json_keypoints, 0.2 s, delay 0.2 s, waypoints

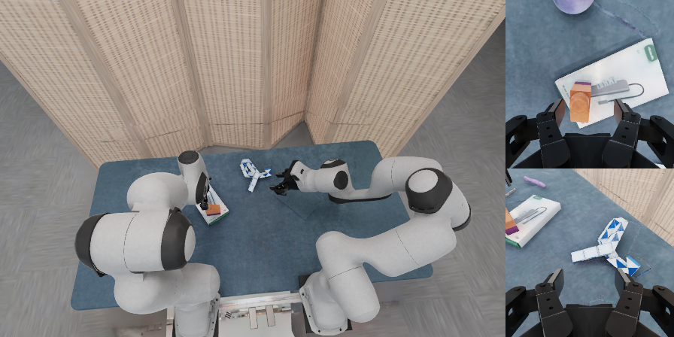R 441 -100 137, 40 64 -66, 86 -51 1, 60. L 372 216 126, -1 0 -100, 99 15 -1, 59. Camera -147 21 1190, 53 -2 -85, -6 -100 -1
{"right": {"points": [393.1, -177.4, 216.0, 406.3, -79.7, 136.8, 475.0, -120.9, 137.9]}, "left": {"points": [374.0, 216.3, 246.1, 411.4, 221.8, 125.6, 333.5, 210.2, 126.6]}}

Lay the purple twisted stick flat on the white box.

{"right": {"points": [377.2, -252.3, 250.4, 410.9, -160.4, 170.3, 467.8, -216.4, 169.9]}, "left": {"points": [429.8, 315.7, 233.7, 468.5, 322.6, 113.7, 392.1, 305.6, 113.6]}}
